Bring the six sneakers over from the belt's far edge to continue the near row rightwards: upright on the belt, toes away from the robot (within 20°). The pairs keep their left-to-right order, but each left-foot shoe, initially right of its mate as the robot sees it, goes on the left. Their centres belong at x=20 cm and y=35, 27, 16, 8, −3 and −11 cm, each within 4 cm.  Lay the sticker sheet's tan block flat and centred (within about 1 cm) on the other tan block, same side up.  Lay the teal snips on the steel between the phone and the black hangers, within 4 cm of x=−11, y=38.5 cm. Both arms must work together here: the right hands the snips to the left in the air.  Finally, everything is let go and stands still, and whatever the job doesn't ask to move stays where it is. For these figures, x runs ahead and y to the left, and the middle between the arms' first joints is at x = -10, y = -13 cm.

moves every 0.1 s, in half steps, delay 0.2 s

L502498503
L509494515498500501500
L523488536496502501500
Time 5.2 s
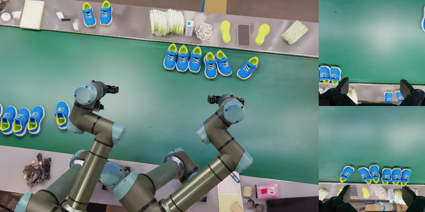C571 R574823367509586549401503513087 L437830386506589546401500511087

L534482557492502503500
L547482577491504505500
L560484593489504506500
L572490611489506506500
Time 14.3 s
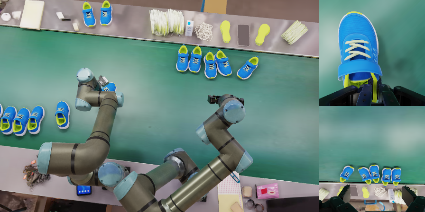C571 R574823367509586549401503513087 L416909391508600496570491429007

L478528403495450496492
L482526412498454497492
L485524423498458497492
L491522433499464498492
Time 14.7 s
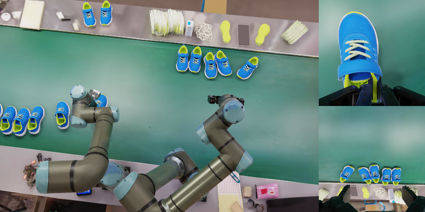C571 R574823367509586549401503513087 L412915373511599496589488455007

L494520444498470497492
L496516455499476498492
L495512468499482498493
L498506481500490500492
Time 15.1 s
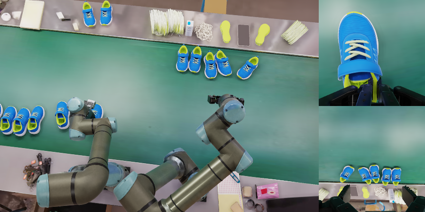C571 R574823367509586549401503513087 L410918362513599497596487474008

L499502493
hold
hold
hold
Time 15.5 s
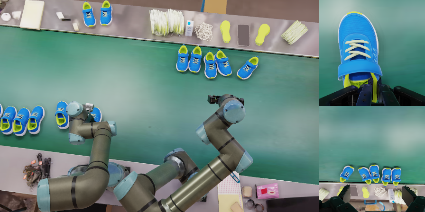C571 R574823367509586549401503513087 L410919360513599498597487478007

hold
L502512499
L500524497
L500528497
L500520500
L500514500
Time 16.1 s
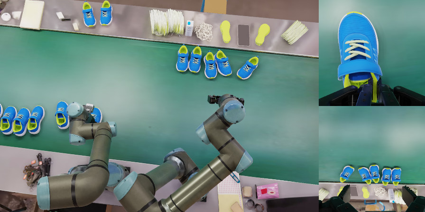C571 R574823367509586549401503513087 L410921360513599498597487478007

L500512500
L500512497
L499506498499500498516
L500502497499500498516
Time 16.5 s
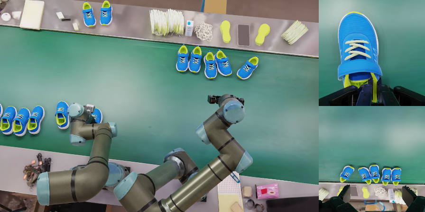C571 R574823367509586549401503513087 L410924360513599498597487478007

L500500500500500500517
L500500500500500500508
L497488500
L496476501
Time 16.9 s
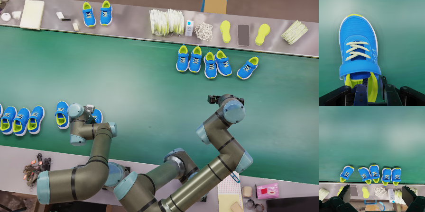C571 R574823367509586549401503513087 L410925360513599498597486478024

L496466501
L497466502
L496470501
L497472502
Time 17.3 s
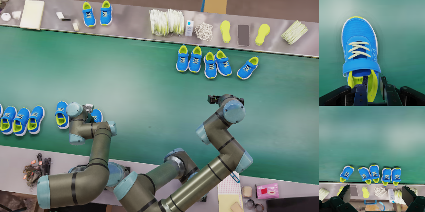C571 R574823367509586549401503513087 L409920360514599498597486479024

L496470501
L496466501
L496470501
L498482501
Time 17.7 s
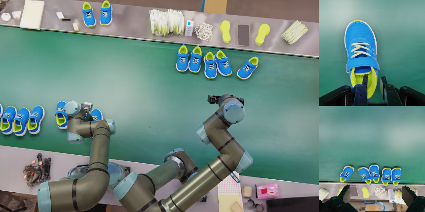C571 R574823367509586549401503513087 L409915360514599498597486479024

L500492500
hold
hold
hold
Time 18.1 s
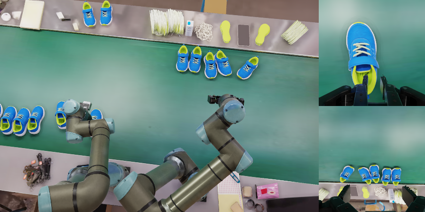C571 R574823367509586549401503513087 L408912360514599498597486479024

hold
L501498504
L502494516500506500500
L505488532501514502500
L508482549501524502500
L512474567502532503500
L517470583503540500500
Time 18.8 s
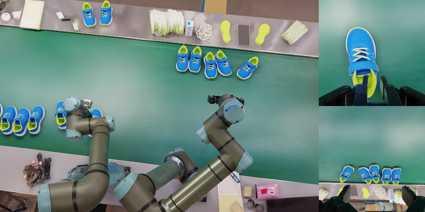C571 R574823367509586549401503513087 L409910365513599498595487471024

L522466597504546502500
L528464610504552502500
L537462623504558502500
L546464631504564502500
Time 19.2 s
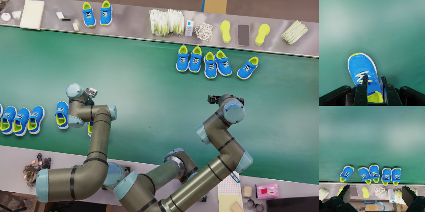C571 R574823367509586549401503513087 L413904382511599497584489446024

L558466640504568502500
L567470645504572502500
L580474651506574501500
L590478651506578501500
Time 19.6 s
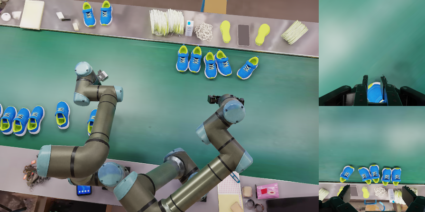C571 R574823367509586549401503513087 L423897407508600495554492416024

L602484651504580502500
L612490646504582502500
L623498642504582502500
L632502633504582502500
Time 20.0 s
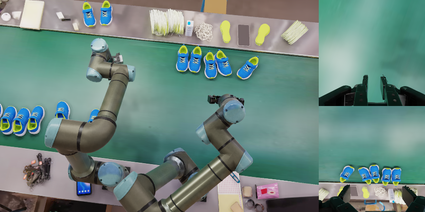C571 R574823367509586549401503513087 L438894431506600495513494401024

L640510627502582503500
L645516615502582503500
L650524604502582503500
L651528593501580502500
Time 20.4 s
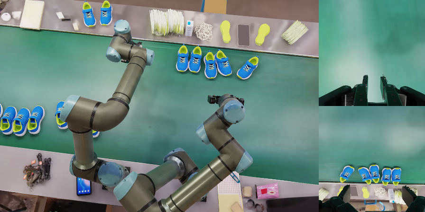C571 R574823367509586549401503513087 L465894458501600496456497410024

L650532581501578502500
L647536568501574502500
L643540553501572504500
L636540544501566504500
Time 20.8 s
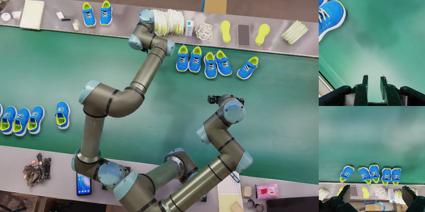C571 R574823367509586549401503513087 L493899474499600497418497442024

L628540534500562503500
L618540525500556503500
L606538516500552503500
L591536510500544503500
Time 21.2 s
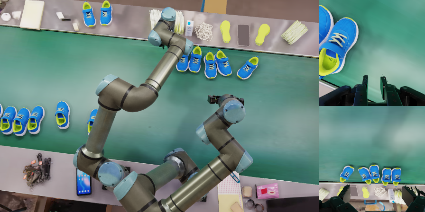C571 R574823367509586549401503513087 L517906481496600499402496479024

L576530507500538500500
L562526505500530500500
L544520501500522500500
L528514501500512503500
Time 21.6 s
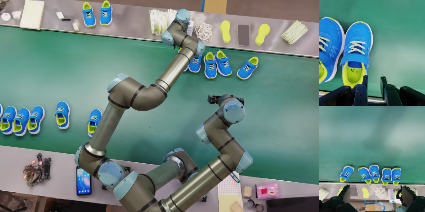C571 R574823367509586549401503513087 L531911482495600500400495504024

L512510499500506503500
L503506500
L500504500
hold
